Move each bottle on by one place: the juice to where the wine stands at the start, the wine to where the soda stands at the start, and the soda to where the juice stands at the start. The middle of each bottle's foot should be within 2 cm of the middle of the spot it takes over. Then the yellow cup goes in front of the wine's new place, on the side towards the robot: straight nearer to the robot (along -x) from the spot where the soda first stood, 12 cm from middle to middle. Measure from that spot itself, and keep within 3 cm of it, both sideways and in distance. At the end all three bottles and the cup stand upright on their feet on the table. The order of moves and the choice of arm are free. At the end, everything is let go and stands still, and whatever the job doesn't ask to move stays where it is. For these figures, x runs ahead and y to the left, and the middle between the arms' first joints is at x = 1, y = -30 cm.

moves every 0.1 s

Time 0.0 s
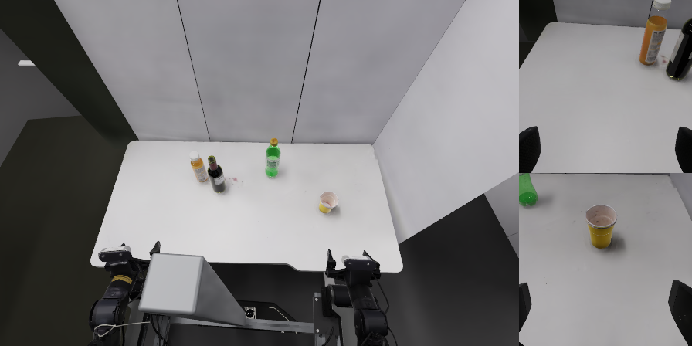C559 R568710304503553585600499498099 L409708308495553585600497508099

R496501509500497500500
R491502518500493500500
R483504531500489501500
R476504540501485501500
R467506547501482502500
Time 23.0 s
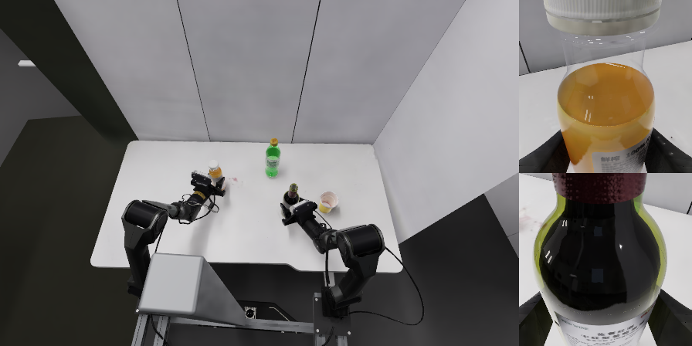C559 R529742361454536581587500549061 L456745391535538586593500463052

L500495499503500499490
L500498498502500499490
L500500497501500500490
L499501497
L500501497
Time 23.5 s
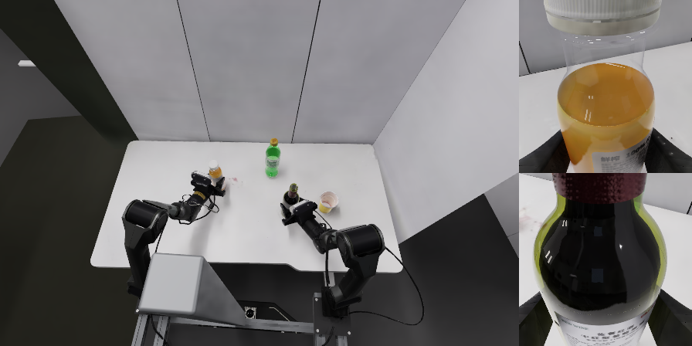C559 R529742361454536581587500549061 L456745391535538586593500463052

L500500497
L500500497
L500501497
L500501497
L499500497
L500500497
L500500497
L500500497
L500501497
L500500497
L500500497
L500500498
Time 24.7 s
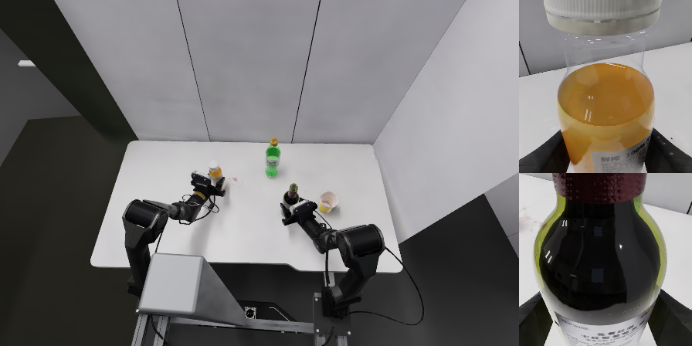C559 R529742361454536581587500549061 L456745391535537586593500463052

L499501497500500500540
L500500497500500500540
L499500497500500500535
L499500497500500500516
L496497488500500500505
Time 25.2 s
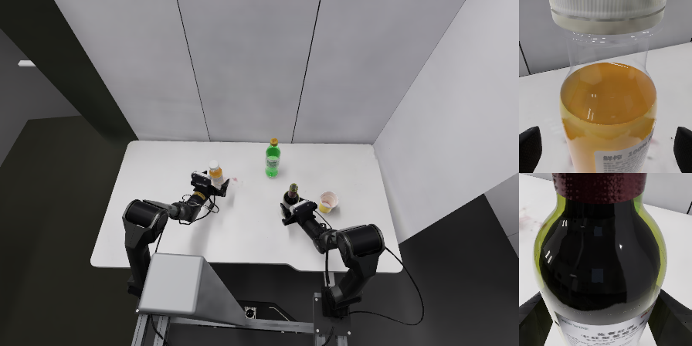C559 R529742361454536581587500549061 L456746390535537586593500463097

L493493480
L491487467
L490480459
L497481453501499499500
L503485452
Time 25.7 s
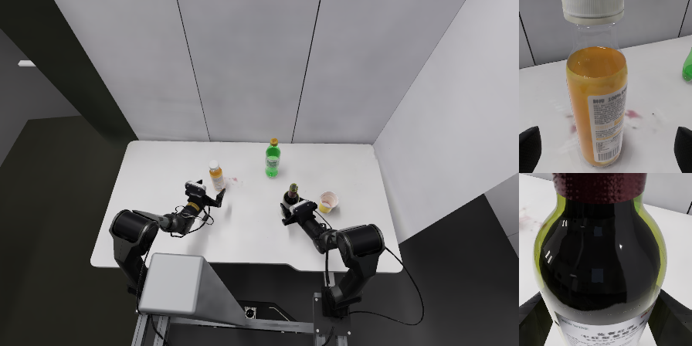C559 R529742361454536581587500549061 L453742378535538585593500462098

L516490457501500499500
L526493462501501500500
L540492474502504499500
L548491483503507498500
L555489500504508497500
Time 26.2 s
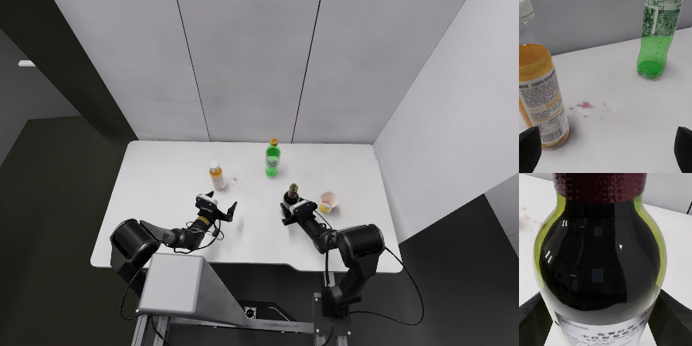C559 R529742361454536581587500549061 L466739363540537584590499457098

L559489514505508497500
L557490528504506498500
L554493536502505499500
L547496543500503500500
L541497546500503501500
